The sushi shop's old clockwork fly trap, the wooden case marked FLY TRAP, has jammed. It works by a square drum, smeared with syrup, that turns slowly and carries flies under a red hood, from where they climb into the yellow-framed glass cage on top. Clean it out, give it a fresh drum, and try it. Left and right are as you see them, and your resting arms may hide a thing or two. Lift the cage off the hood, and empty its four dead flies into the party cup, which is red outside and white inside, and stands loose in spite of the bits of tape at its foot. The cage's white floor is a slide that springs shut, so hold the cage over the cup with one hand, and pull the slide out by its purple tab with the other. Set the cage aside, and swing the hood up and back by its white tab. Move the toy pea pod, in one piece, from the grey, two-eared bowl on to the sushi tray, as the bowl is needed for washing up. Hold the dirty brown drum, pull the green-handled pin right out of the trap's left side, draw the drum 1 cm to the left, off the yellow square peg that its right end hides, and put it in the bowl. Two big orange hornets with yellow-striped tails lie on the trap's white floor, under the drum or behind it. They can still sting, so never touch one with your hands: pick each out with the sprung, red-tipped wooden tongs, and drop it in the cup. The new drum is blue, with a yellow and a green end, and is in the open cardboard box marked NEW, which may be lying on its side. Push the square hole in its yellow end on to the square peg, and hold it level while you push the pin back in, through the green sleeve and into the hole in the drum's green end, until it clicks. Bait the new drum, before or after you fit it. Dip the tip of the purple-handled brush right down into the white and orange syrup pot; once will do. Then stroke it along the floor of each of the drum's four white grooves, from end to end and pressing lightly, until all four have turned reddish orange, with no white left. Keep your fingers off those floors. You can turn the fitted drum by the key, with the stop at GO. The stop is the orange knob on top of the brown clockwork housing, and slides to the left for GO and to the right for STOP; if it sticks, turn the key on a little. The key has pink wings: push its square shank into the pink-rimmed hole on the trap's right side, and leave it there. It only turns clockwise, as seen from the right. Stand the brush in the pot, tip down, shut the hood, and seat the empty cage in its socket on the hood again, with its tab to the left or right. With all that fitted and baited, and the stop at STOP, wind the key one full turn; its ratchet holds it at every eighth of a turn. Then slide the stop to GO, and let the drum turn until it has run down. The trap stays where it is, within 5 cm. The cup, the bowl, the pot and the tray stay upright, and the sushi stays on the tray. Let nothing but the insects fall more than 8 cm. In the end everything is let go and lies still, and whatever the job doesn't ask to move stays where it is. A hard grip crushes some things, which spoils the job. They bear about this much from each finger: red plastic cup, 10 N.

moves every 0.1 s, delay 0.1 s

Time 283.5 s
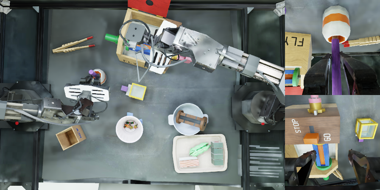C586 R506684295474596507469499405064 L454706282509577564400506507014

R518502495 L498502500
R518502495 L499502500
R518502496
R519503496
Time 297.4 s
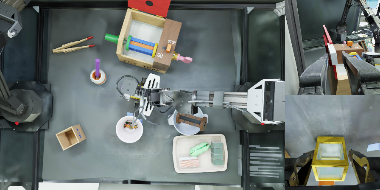C586 R493724265459591510473498404064 L483665341591501459459496409021

R499498502 L496502482520501495500
L496503481520501495500
L497505481520501494500
L497507481520501494500
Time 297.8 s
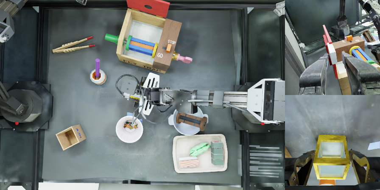C586 R493724265459590510472499404064 L481665337591504460460520411021

L498509481520501495500
L498510481520501495500
L498512482520500495500
L498513483520500495500
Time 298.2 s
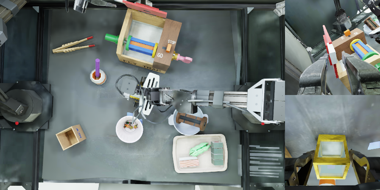C586 R493724265459590510473499404064 L479666331592507461462546420021

L498515483519501495500
L498516484519501495500
L498518485519501495500
L499518485519501496500
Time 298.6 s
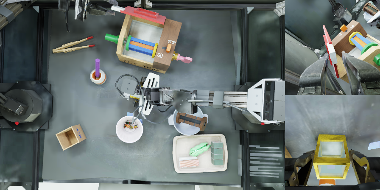C586 R493724265459590510473499404064 L478669326593510464467569435021

L499520487519501496500
L499521487518501496500
L499522489518501495500
L499522490518500495500
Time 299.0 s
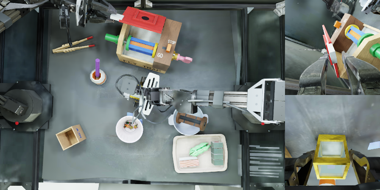C586 R493724265459590510473499404064 L477675322593513466473587460021

L500522491518500495500
L500523492518500496500
L501522493516500496500
L501522494515500496500
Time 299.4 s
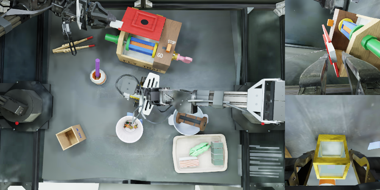C586 R493724265459590510473499404064 L476680320594515470480597484021

L501520495513501496500
L502520496512501497500
L502520497509501498500
L502521498507500498500
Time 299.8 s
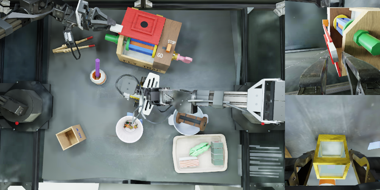C586 R493724265459590510473499404064 L476683319595515473485599502021

L502520498503500499500
L502518498501500500500
L502515497
L501514498497501502500
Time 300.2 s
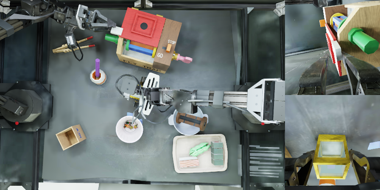C586 R493724265459590510473499404064 L476685319596515475488599511021

L492513501496501502500
L483513503496501502500
L472508507497501501500
L465504511497500501500
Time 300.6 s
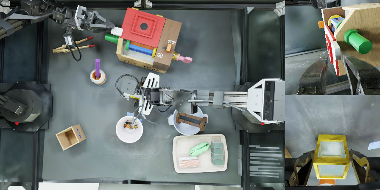C586 R493724265459590510473499404064 L473686319595515473488599511021

L465497511
L470493508
L475490506
L480491504
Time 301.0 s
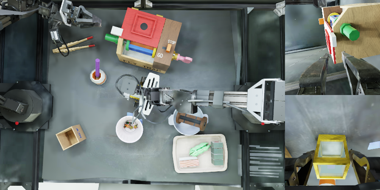C586 R493724265459590510473499404064 L461684323595515473487599509021

L487494504
L490494504
L491495504
L490495505
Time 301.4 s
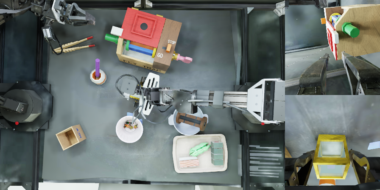C586 R493724265459590510473498404064 L458682323595515473487599508021

L490495505
L491495504
L492496504
L491495505
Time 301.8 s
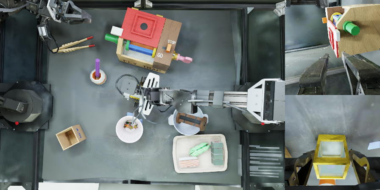C586 R493724265459590510473498404064 L455680324595515473487599509021

L493497504
L496498503
L498500502
L499500502
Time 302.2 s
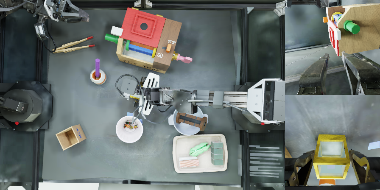C586 R493724265459590510473498404064 L454680325595515473487599509021

L499500502
L499500502
L499501502
hold
hold
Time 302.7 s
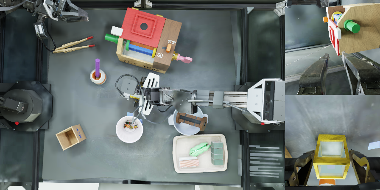C586 R493724265459590510473498404064 L453679325595515473487599508021

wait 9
R501501500500500500476
R500500500500500500476
R500500500500500500486
R500500499500500500489
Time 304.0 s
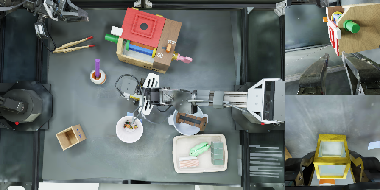C586 R493724265458590510473498404052 L453680325595515473487599508021

R500500499500500500489
R500500500500500500489
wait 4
R500487499
R500474500
R499457503
R497447505
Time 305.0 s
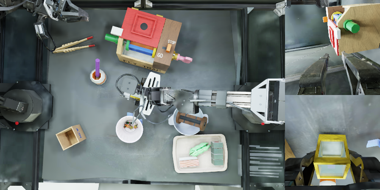C586 R494719265459591510473499404051 L453680325595515473487599508021

R499440514
R500437522
R501435530
R502435532
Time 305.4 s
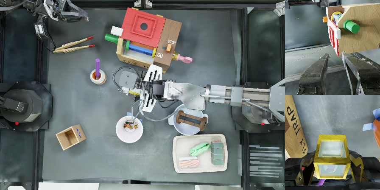C586 R494697271459591510473499404051 L453680325595515473487599508021

R502436534
R502438536
R503441539
R503443543
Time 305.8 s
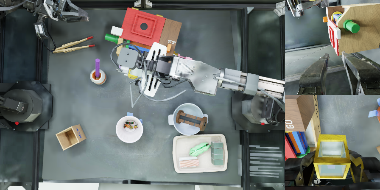C586 R495676283459591510473499404051 L453680325595515473487599508021

R503455542
R503470541
R501482538499502499490
R500490526
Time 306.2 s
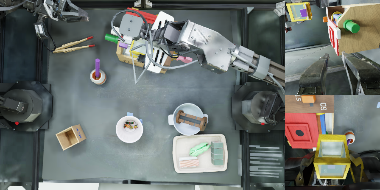C586 R497663296458590512472499404051 L453680325595515473487599508021

R500499529
R500506534
R501509542
R502508533
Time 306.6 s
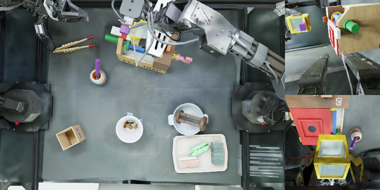C586 R498661306458590512472500404051 L453680325595515473487599508021

R501514527
R498519522
R497523520
R500523519
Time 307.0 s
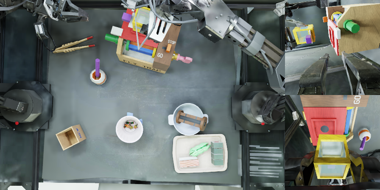C586 R499664316458590512472500404051 L453680325595515473487599508021

R500520514
R500520508
R499520504
R499520501
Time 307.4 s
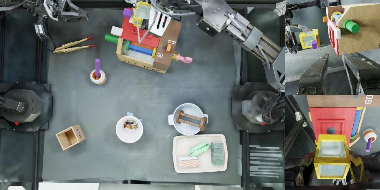C586 R500668320458590513471500404051 L453680325595515473487599508021

R499519501
R499518501
R500517502
R500517502
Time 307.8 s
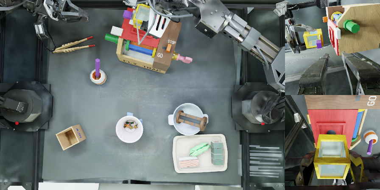C586 R499671320458590513471500404051 L453680325595515473487599508021

R500514502
R499510501
R500509501
R500509500
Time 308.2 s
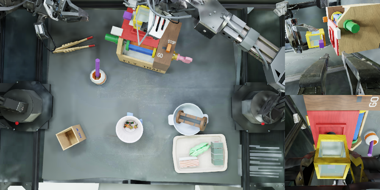C586 R499673320458590512472500404051 L453680325595515473487599508021

R500508501
R500505501
hold
hold
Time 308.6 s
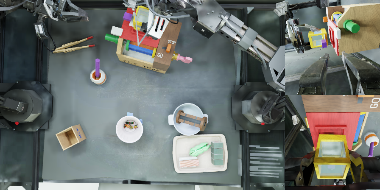C586 R499675320459590511471499404051 L453680325595515473487599508021

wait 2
R500503502499499501490
R499507503499497502490
R499505502
R500503501
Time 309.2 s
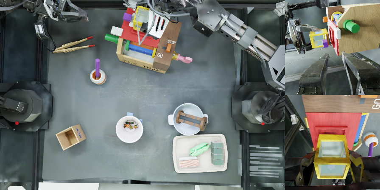C586 R499676321457590510474498404051 L453680325595515473487599508021

R499504499
R499506499
R499508499
R500509499
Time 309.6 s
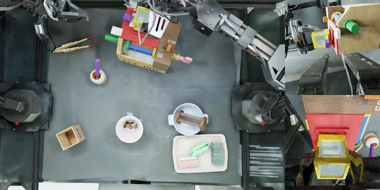C586 R499678321457590509474498404051 L453680325595515473487599508021

R500506499
R499506499
R499507499
R500506499
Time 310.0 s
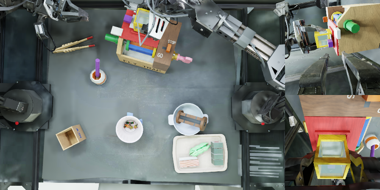C586 R499681321457590509474497404051 L453680325595515473487599508021

R500504499
R500504499
R500503499
R500504499
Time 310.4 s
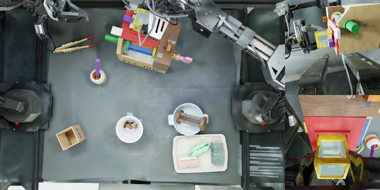C586 R499681321456589510474497404051 L453680325595515473487599508021

R500504499
R500503499
R500504499
R500503499
R500504499499500499514
R501504499500500499514
R500503499500500499510
hold
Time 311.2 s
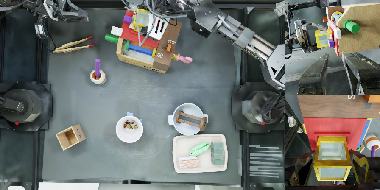C586 R499682321457590509474497404063 L453680325595515473487599508021

hold
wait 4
R505486499
R510475498
R514462498
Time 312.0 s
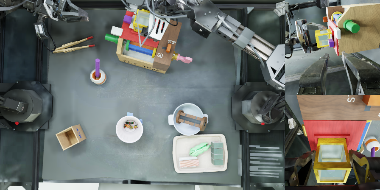C586 R500682320458591508474497403064 L453680325595515473487599508021

R517453498
R519456497502501507500
R520464496503502510500
R520474493503502512500
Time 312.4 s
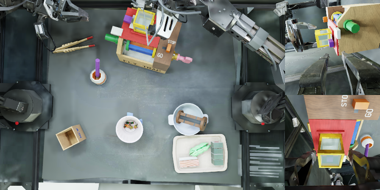C586 R505671318456589509474497403064 L453680325595515473487599508021

R519483491502502513500
R519490490502502513500
R518492491502502513500
R519494491502502513500
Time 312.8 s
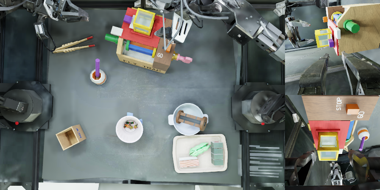C586 R511665315444582512474496404064 L453680325595515473487599508021

R518497490502502513500
R518499492502503513500
R518500491502503513500
R518502491502503513500
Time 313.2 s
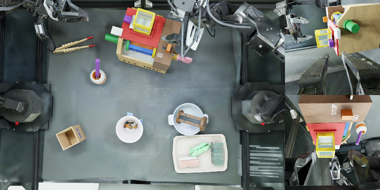C586 R517664310431571515473495404064 L453680325595515473487599508021

R518504491501503513500
R518508492501503513500
R518509492501503513500
R518511492500503512500
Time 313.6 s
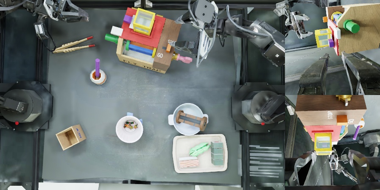C586 R522665306421558518474495404064 L453680325595515473487599508021

R518512491499503512500
R518514491499504512500
R518517491499504513500
R518519492499504513500
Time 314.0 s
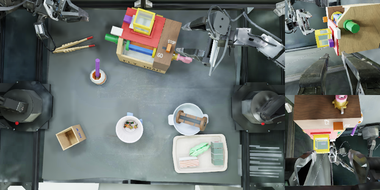C586 R528668303413545521474494404064 L453680325595515473487599508021

R518521492498504513500
R518522491498504513500
R518523490498503513500
R518524490497503513500
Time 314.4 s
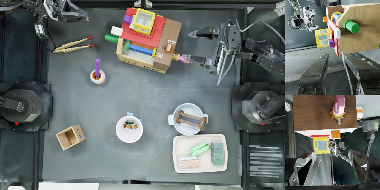C586 R533674300408533523473494404064 L453680325595515473487599508021

R518525491497503513500
R518527491497503513500
R518530490498503513500
R517530491498503512500
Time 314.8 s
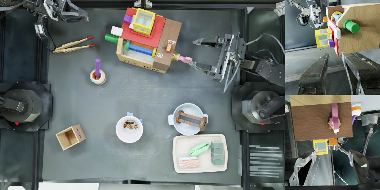C586 R539682296405516525473491404064 L453680325595515473487599508021

R516527492497502511500
R514523493497502509500
R512520494497502507500
R510518494498502505500
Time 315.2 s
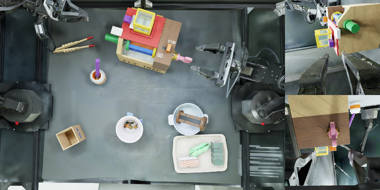C586 R543689294404506526473489404064 L453680325595515473487599508021

R509515494498502504500
R508514494497501503500
R508512495497501503500
R507511495498501502500
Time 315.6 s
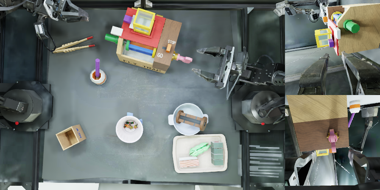C586 R545692293404501527473488404064 L453680325595515473487599508021

R507511494498501502500
R506511494
R506508495497501501500
R505506495
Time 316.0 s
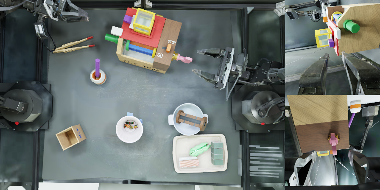C586 R545695293404498528473488404064 L453680325595515473487599508021

R504504495
R504504495
R504504495
R504504495
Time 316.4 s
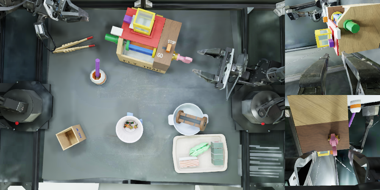C586 R546695293404498528473488405064 L453680325595515473487599508021

R503503497
R502502499
R501501499
hold
